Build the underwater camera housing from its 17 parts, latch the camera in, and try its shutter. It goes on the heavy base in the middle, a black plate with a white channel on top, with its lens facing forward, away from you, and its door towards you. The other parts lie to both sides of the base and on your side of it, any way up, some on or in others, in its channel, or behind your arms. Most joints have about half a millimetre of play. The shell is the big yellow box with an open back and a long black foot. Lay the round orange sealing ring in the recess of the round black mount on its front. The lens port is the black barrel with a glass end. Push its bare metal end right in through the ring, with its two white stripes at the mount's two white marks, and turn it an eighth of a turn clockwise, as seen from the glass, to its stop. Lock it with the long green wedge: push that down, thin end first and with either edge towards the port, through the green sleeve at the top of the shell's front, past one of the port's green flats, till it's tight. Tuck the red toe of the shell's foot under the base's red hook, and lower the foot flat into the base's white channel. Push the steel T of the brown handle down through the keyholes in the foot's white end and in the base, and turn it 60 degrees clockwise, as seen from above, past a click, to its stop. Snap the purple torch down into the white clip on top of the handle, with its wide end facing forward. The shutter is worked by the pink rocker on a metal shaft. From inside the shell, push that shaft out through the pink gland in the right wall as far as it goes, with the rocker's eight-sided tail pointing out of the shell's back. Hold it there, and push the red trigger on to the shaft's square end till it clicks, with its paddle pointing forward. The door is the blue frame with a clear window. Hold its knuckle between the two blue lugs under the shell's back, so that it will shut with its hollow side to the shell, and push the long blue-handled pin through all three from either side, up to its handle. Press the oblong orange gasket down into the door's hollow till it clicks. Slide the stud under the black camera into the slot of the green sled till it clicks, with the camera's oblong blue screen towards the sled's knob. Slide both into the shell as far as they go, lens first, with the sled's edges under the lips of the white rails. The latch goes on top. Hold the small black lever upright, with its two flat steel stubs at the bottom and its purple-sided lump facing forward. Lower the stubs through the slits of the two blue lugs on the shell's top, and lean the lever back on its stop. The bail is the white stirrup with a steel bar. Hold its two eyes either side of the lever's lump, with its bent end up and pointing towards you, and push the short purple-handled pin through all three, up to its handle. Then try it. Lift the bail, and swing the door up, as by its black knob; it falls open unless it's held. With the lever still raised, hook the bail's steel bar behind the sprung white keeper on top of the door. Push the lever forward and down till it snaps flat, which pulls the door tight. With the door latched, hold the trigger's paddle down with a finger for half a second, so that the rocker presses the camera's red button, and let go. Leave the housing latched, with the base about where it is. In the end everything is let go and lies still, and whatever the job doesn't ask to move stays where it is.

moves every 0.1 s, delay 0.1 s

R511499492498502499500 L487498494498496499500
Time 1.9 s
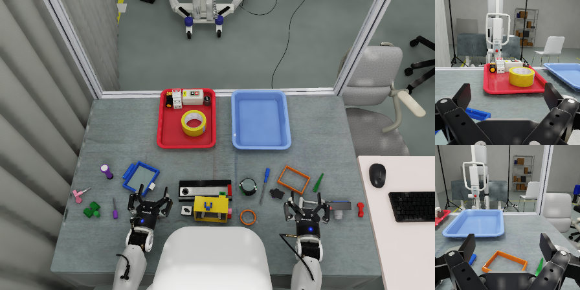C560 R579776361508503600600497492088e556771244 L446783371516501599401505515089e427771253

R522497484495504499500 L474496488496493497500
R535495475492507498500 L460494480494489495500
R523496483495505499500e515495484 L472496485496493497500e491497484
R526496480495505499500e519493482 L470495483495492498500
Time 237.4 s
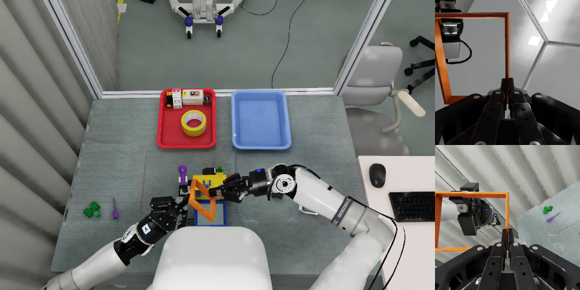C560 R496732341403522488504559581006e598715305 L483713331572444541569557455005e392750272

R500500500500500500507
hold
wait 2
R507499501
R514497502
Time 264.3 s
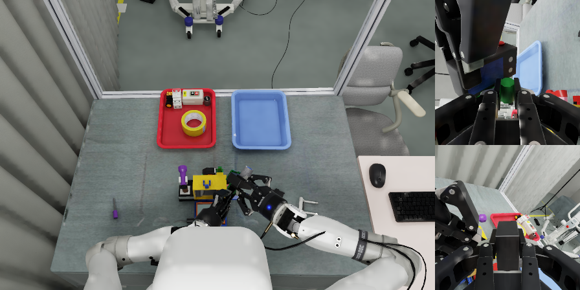C560 R516742355432527568550448570031e611717288 L516755353556524579495406533018e422753300

R498502498
R498502498
R498502498
R498502498
R499502498500499501514
R499502498500499501509
R499502498499500500507
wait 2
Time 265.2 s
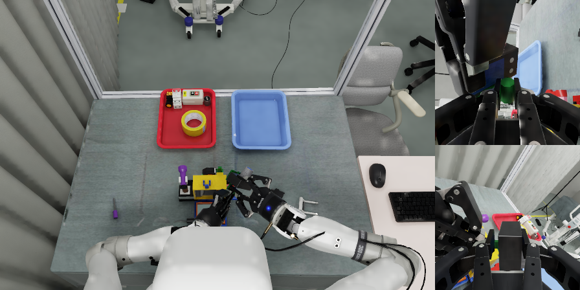C560 R516742354432527568549449570040e611718288 L516755353556525579495406533018e422753300

hold
R504499497
R508498494
R514496489
R517494486
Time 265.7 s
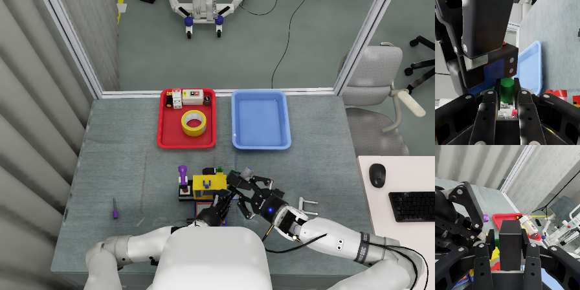C560 R518742352431527568550449570040e612717286 L516755353556525579495406533018e422753300

R511496491
R504499498
hold
hold
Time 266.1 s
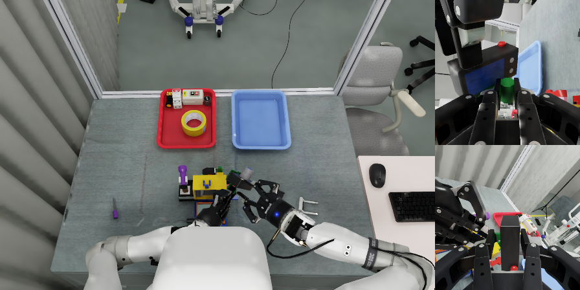C560 R521740349432527568550449570040e615714282 L516755353556525579495406533018e422753300

R514504502495507503500
R527508505491513507500
R541515506488520512500
R550520506485525515500
R554525504485527516500 L492508493494501496490
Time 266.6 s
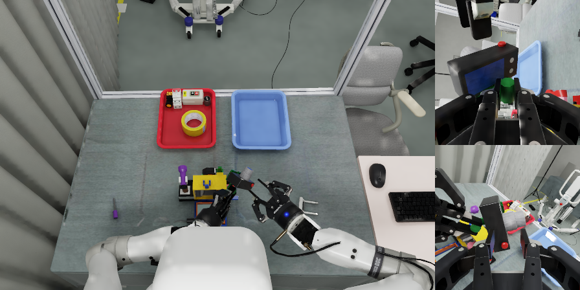C560 R534744352444528578571468562040e617714276 L516755353556524579495406533018e421753300

R555526503488527516500 L483516486487502493490
R556528500490527517500 L473529480480501490490
R558529499492528518500 L469534476476501486490
R558529495494527518500 L470539476475499484490
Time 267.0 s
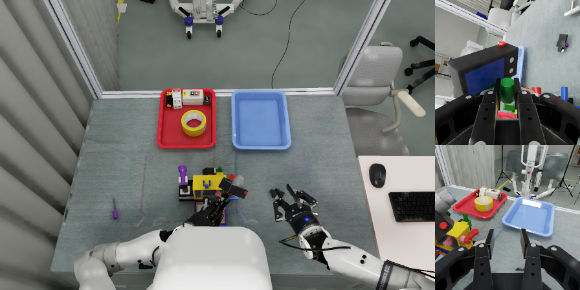C560 R557754353471529591595500530040e620714267 L509762347562533571484417553018e413754293

R558528492496526518500 L472540480476496483490
R558527489498525518500 L479543484478494481490
R558526486499524519500 L483545488480492480490
R558526484501523519500 L488544490482490479490
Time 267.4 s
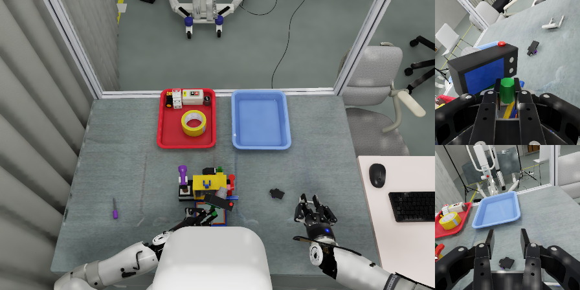C560 R581764349499528596595530493040e621715259 L499777340569537563461446575018e403756279

R558524483502523518500 L490543493483489478490
R557524481503522519500 L496543498484488477490
R557522481504522518500 L499541503486486477490
R557523479505522518500 L503530504489489482490
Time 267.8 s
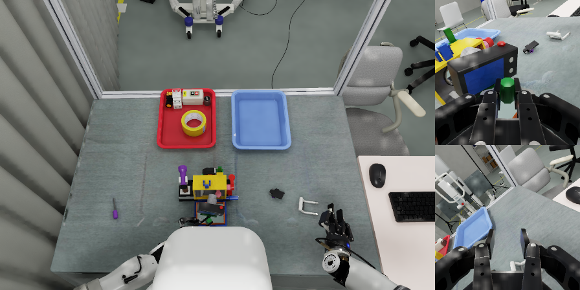C560 R604774342523526594575557466040e621715253 L496794340569528567436482574018e406761268

R556522479506522518500 L505522503492492487490
R544519482505517514500 L504510502497496493490
R531513487504512510500 L503504499
R516507493502506505500
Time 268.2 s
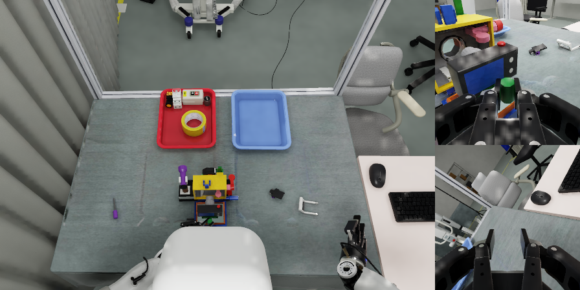C560 R625782334543526587547575454040e621716250 L496801341566524571427499568018e412766265

R504502498 L502500499
hold
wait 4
L500501509
L500503518
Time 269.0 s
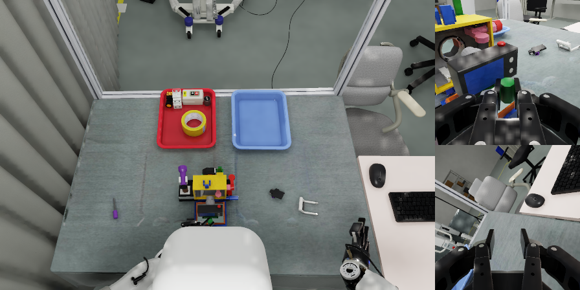C560 R627783333545526586544577454040e620717250 L497802341566524571427499569018e413766265

L499501524
L499500524
L499499515
L499497507
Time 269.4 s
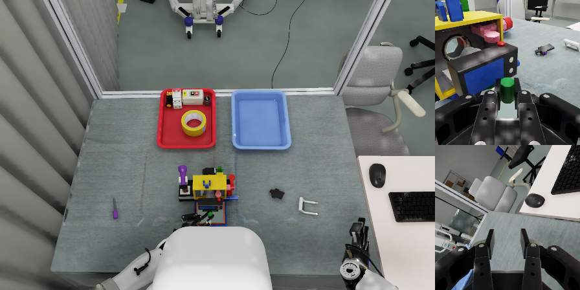C560 R627783333545526586544577454040e620717250 L497803349566525571427499569018e415766270

L500498502
L500499502
hold
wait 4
L500499503499500499490
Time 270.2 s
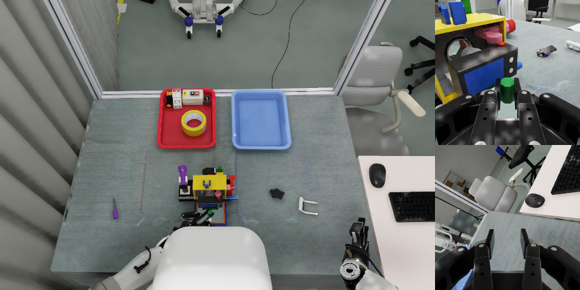C560 R627783333545526586544577454040e620717250 L497803350566524571427499568018e415766271

L499499505
L499499507
L499500507
L500501505
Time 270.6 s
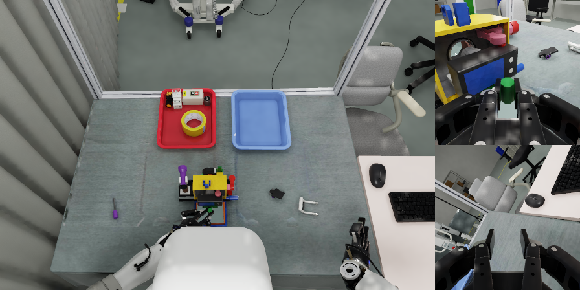C560 R627783333545526586544577454040e620717250 L496802352567524571427500569018e416765272

L500502504
L500502502
L500501502
L500501503
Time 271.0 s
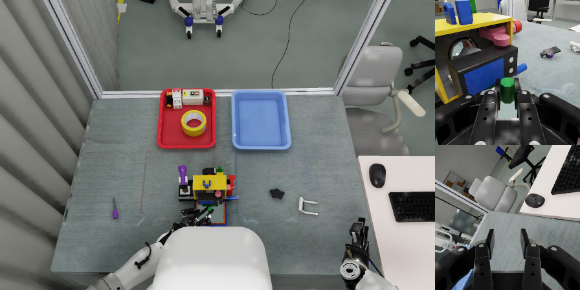C560 R627783333545526586544577454040e620717250 L496803353566524571427500568018e416765273

L500500504
L500500504
L500500503
L500500503
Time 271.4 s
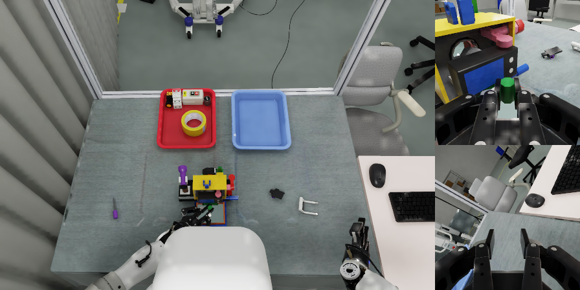C560 R627783333545526586544577454040e620717250 L496803355566524571427500569018e417765274

L499500504
L499500505
L499500505501499500490
L500499504
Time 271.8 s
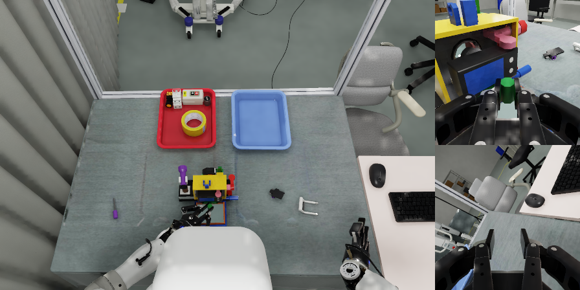C560 R627783333545526586544577454040e620717250 L496803356566524571427500568018e417765275

L500500504
L499500506
L499499506
L499499505
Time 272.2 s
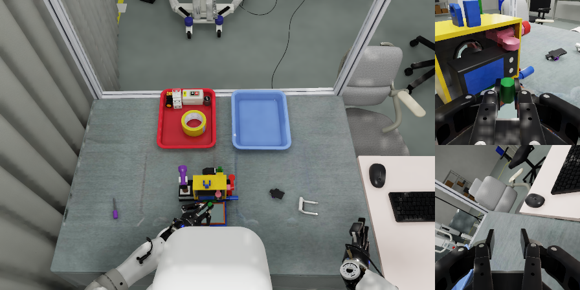C560 R627783333545526586544577454040e620717250 L496803358566524571427500568018e418765276

L499500506
L499500507
L499499507
L499499507
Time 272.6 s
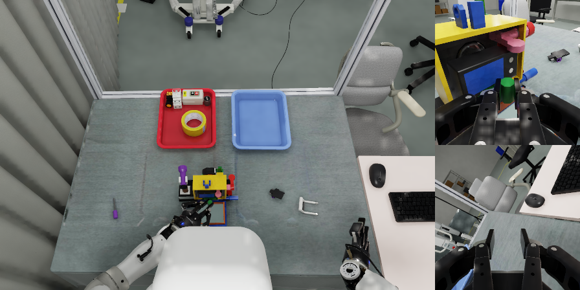C560 R627783333545526586544577454040e620717250 L496803360566524571427500568018e419765278

L499500508
L499500508
L499499506
L499499505
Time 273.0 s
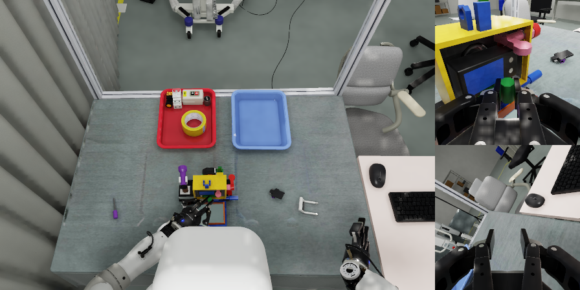C560 R627783333545526586544577454040e620717250 L496803363566524571427500568018e420765280

L499500505
L499500505
L499500503
L500500500
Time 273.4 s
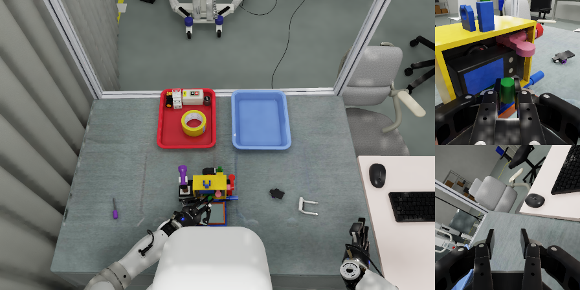C560 R627783333545526586544577454040e620717250 L496803364566524571427500568018e420764280

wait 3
L500500500500500500514
L500500500500500500509
L500500500500500500507
hold
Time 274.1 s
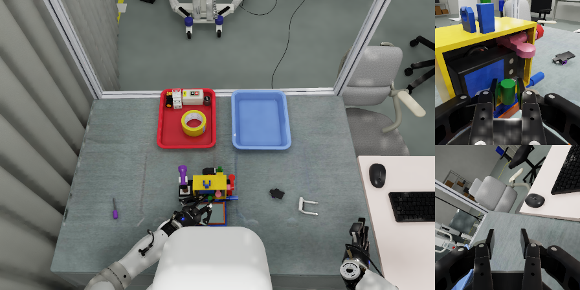C560 R627783333545526586544577454040e620717250 L496803364566523571427500568027e420764281

hold
hold
R490504509499492498516 L496500496
R480508517498483496516 L493499492
R471512525497475493510 L486499487
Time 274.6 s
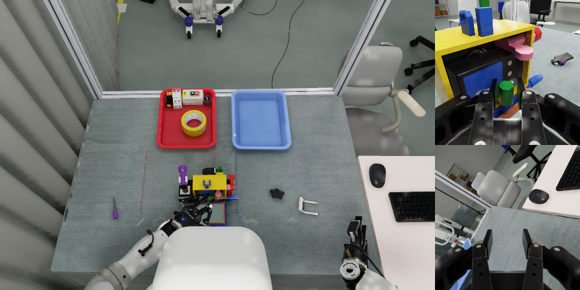C560 R624784336537526589550576457049e620718250 L496802363567523571427500569027e419764280

R464514530496470491500 L483497484
R462514531495469490500 L478479482503497495500
R462513531495469489500 L476461482506494490500
R464513531495470488500 L472456492507491488500
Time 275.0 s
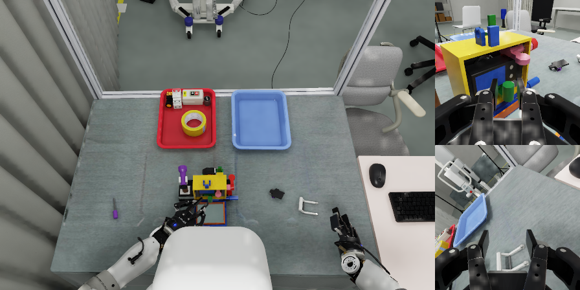C560 R609791347498532595574564480055e618723255 L490794358566516574425502566027e412764273

R464513530494471487500 L471456503508488487500
R464512529493472486500 L468464519505484486500
R464511528493472485500 L468473530501483484500
R464511527492473483500 L461483531496483484500
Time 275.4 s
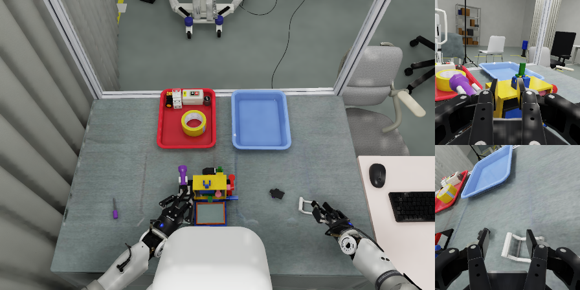C560 R594798358466547581588547510055e615728266 L477777362551497586415514551027e408763267

R465511526492474482500 L454492528491485484500
R465510525491475481500 L447498517490486485500
R465511524490476480500 L444500508491487486500
R465510522490477479500 L442505499491488487500
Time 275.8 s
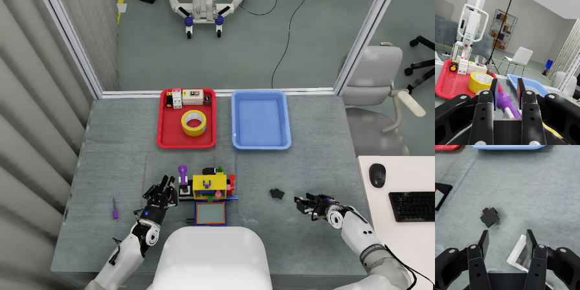C560 R580806366455571555588525539055e607731282 L457773373530498596413540528027e409764265

R466510520489478478500 L442506494493488488500
R467508516488480477500 L442508489494487489500
R468507514488482475500 L443508486494486490500
R476505510490487480500 L445509482494486491500
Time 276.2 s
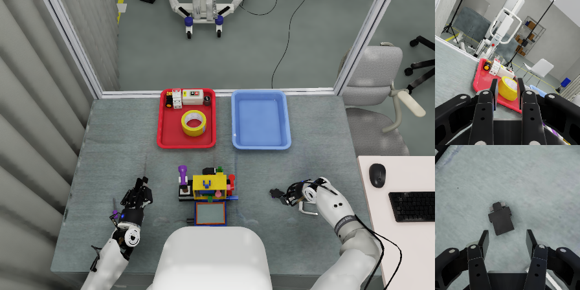C560 R568812371471592526578507562055e594731300 L433774371511504599419558507027e404762257

R482503508493491486500 L445509479495486491500
R493502504497495492500 L446509476496485491500
R495499502 L447509474496486492500
L449510472496487493500e492490475
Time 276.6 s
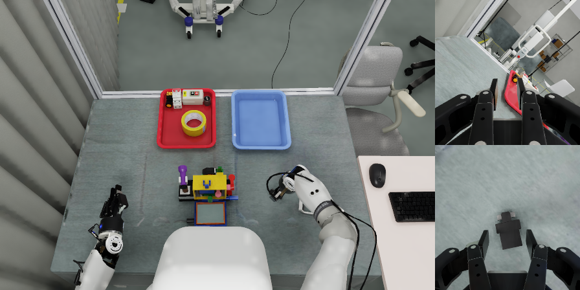C560 R562814373485598515571500570055e583730309 L410777364491511599429569486027e402760246

L449509471496486493500e492490476
R502499501 L451508469496487494500
R502499501 L452508468496487494500
R501499501 L452508466496487494500
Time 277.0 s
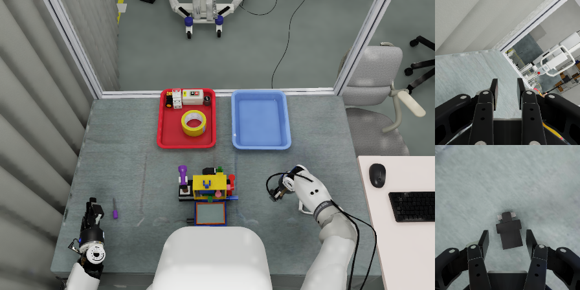C560 R562814373486598515571500571055e583730309 L389780352473518595441575469027e400757237

L452507466496488495500
L463507472497490496500
L473506478497493497500
L486504488498496498500
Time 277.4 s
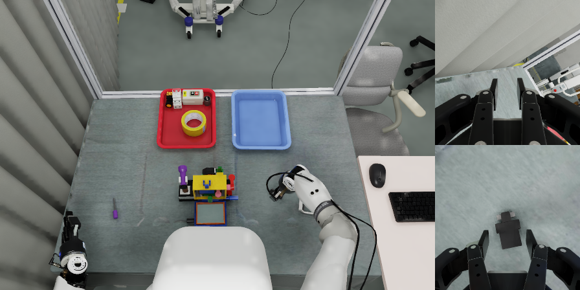C560 R562813374486598515571500571055e583730309 L372782341460524589452577458027e399754229

L495502495
hold
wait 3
R499509501
R498519502500501501500
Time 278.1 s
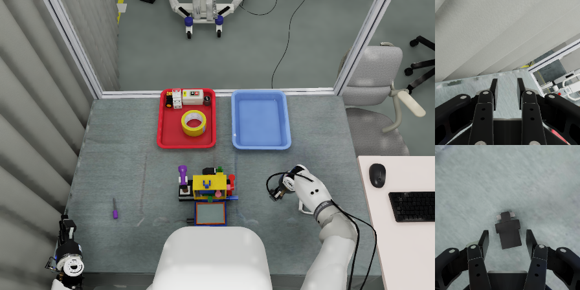C560 R563814374486598515571499570055e583730310 L370783339458526587454577456027e399753228

R494521501
R494518499
R495512499
R496509499
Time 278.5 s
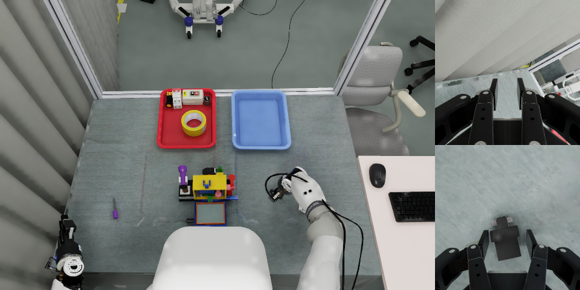C560 R562820375486598516572500570055e576733311 L370783339458526587454577456027e399753228

R497506499499499500460
R497503498499499500460
R497501499500500500460
R498501499500500500460
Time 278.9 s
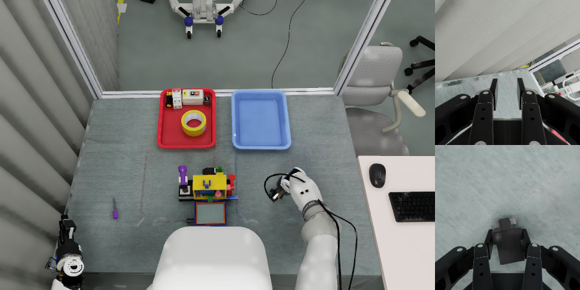C560 R561822375486598515571500570042e573734312 L370783339458526587454577456027e399753228

R500501499499500501460
R500501498499500501460
R498501499
hold
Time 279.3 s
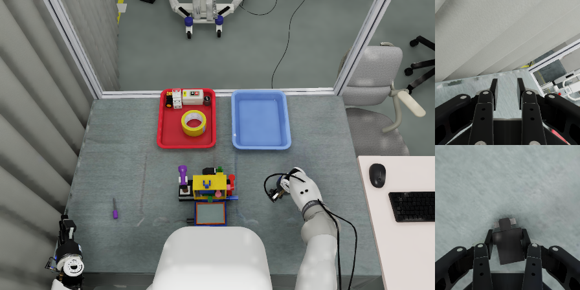C560 R561822375485598515571500570042e573734312 L370783339458526587454577456027e399753228

hold
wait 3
R500496500 L513496507502503503500
R500492500 L526492513503507506500
R500482501 L541487520504510508500
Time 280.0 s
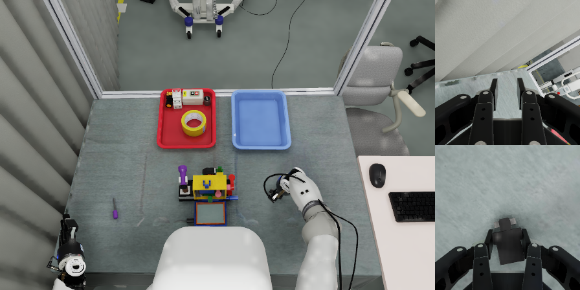C560 R561821374485598514571501570042e575734312 L373782340460523589451576458027e399754229

R501474502 L548483524505512511500
R490467504503505513490 L552481525505513511500
R477464503505510527490 L552481524505513511500
R477464499505512530490 L553480523506512512500
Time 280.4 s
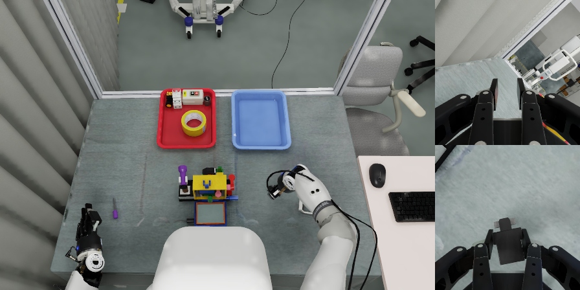C560 R557811375472595517574510567042e584731308 L393776348473512595434569472027e400756233

R478464497504512530490 L553480521506512512500
R476462497505512530490 L554479519506512511500
R476462496504513530490 L554479518506512512500
R476461494503512530490 L555478516507512513500
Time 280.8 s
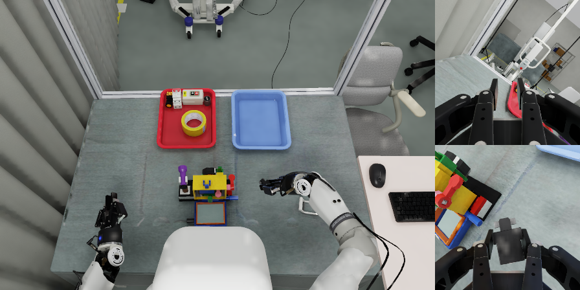C560 R545795374438572532574540555042e595732298 L415768356488501599419558490027e400758240

R476460493503512530490 L555478513507512513500
R476459493503513531490 L556478510507512513500
R477459492502512531490 L556478508508511513500
R477459491502512530490 L556479506509511513500
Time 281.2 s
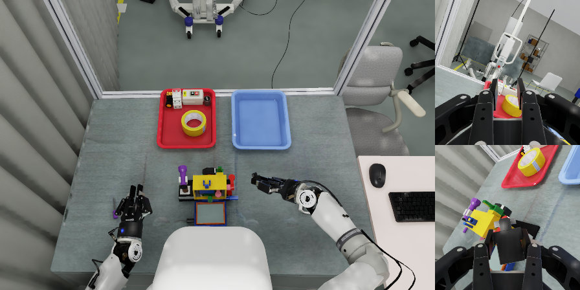C560 R535777372420535549558568545042e600736289 L438760360506490599409540509027e401760250

R477458491502512530490 L557479503509511513500
R477457490501511531490 L556479500510510514500
R476456490500511531490 L557479498510510514500
R476455489500511532490 L557480495510509514500
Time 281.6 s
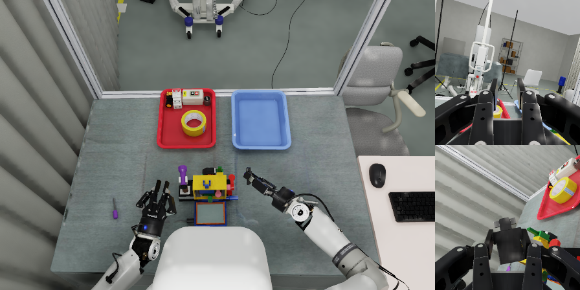C560 R526759369424497565530587539042e600743281 L461752360524480595406518527027e405762259

R478455489500510532490 L556479493512509514500
R479454488499510532490 L556480490512508513500
R480452488498510533490 L556481489512507513500
R483463489498507526490 L556482487512507513500
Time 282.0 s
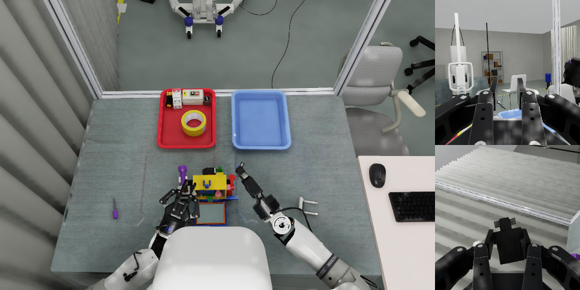C560 R518740365445466576494593537042e592752276 L484744355539471587408493539027e411764269

R487472492499505519490 L555482486513507514500
R494485497500502510490 L544486488511506511500
R497494498 L533489491508504507500
R501497500 L517495495504502504500
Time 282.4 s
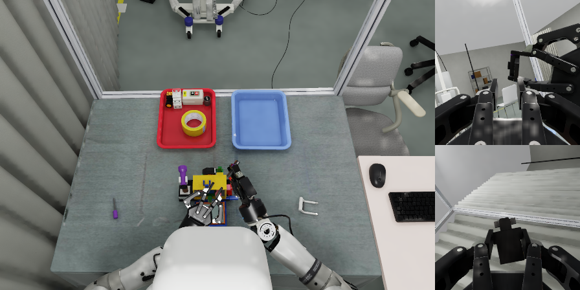C560 R513732363458456579475590537042e584759275 L504738350552465578415471543027e419765276

R501497500 L506498498e500498506
R500497500
R500498500
hold
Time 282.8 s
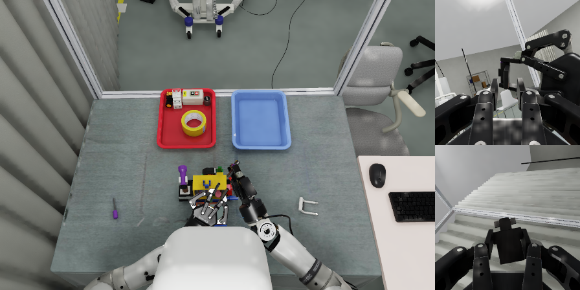C560 R513731363458456579475590537042e584759275 L507737349553464577416468544027e420765278

hold
L500499500496502500500
L500498500492503500500
L499495500492503500500
L498494501491503500500
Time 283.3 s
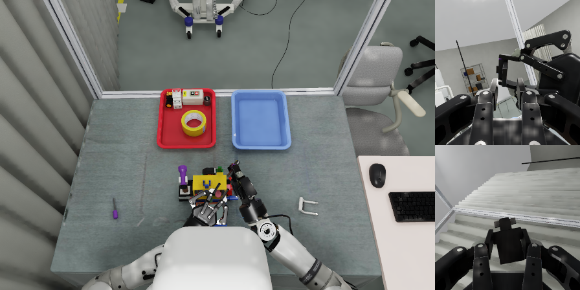C560 R514731363458456579475589537042e584759275 L507737349556471578417472549027e419764279

L503493508495502500500
L509492515
L511493517
L511493515
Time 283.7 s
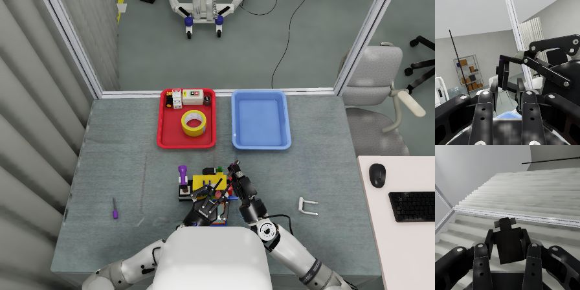C560 R514731363458455579475589537042e584759275 L509736352558477578419475553027e420763283

L508494511
L506495508
L503497505501500499474
L502498502501500499474
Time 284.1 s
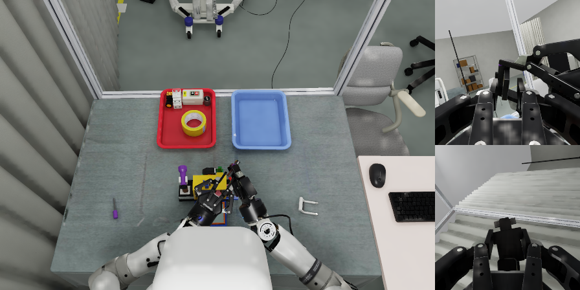C560 R514731363458455579475589537042e584759275 L512734356558476578419475552021e424763287

L501499501500500500486
L501499500500500500493
L501499499500500500493
L501499499500500500493
